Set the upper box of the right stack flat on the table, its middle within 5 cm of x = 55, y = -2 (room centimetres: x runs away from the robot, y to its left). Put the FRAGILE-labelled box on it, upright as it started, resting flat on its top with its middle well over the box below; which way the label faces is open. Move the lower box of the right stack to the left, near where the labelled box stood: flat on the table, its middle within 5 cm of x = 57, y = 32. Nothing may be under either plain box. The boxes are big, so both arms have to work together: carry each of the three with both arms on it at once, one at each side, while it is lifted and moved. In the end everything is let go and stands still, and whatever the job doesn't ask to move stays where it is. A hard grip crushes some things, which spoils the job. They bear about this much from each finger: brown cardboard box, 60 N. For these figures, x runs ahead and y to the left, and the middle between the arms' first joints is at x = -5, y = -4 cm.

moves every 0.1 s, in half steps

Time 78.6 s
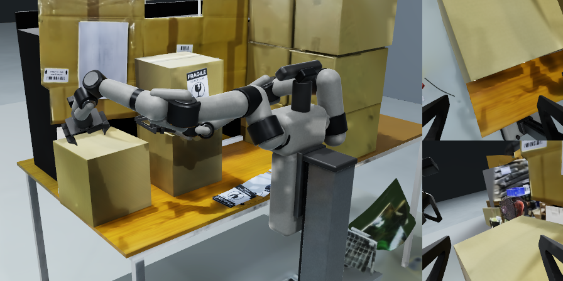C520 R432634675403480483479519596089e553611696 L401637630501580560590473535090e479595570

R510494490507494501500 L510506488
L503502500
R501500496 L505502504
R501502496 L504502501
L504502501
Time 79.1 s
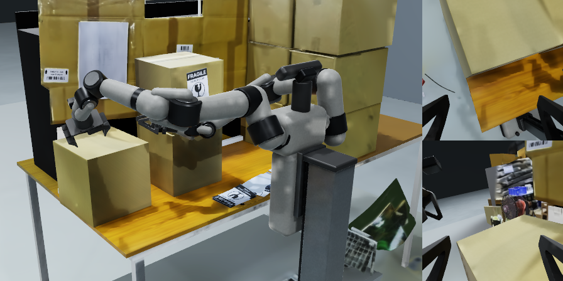C520 R433634674404481482478518596089e554610696 L401637629502581559590473535090e480594569

L503502503
L503502503
hold
hold
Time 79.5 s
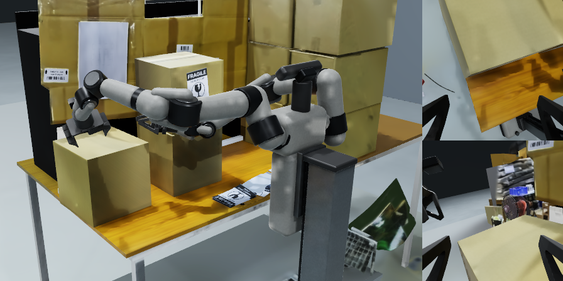C520 R433634674404480481477518596089e554610696 L402637629502581559590473535090e480594569

hold
hold
hold
hold
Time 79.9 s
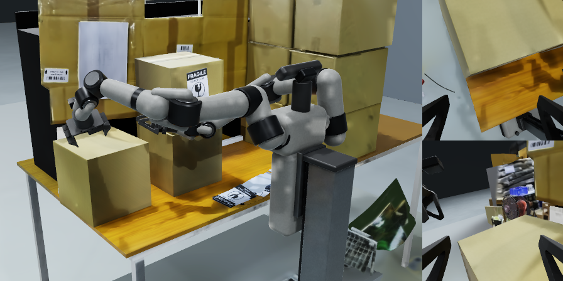C520 R433634674404480481477518596089e554610696 L402637629502581559590473535090e480594569

hold
hold
hold
hold
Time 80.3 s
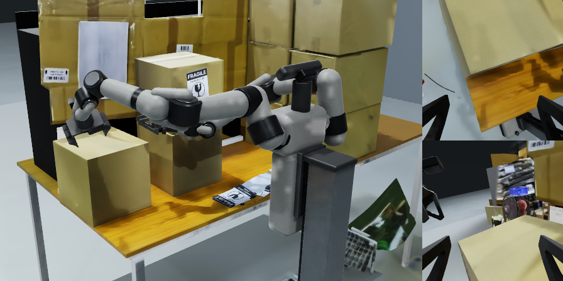C520 R433634674404480481477518596089e554610696 L402637629502581559590473535090e480594569

hold
hold
hold
hold
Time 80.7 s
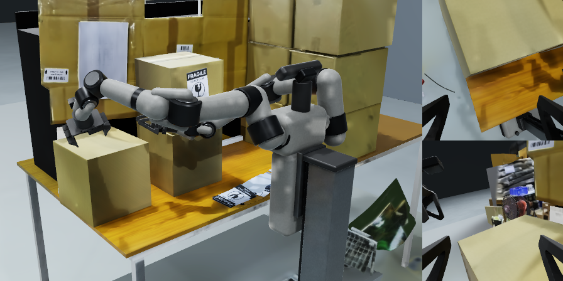C520 R433634674404480481477518596089e554610696 L402637629502581559590473535090e480594569

done
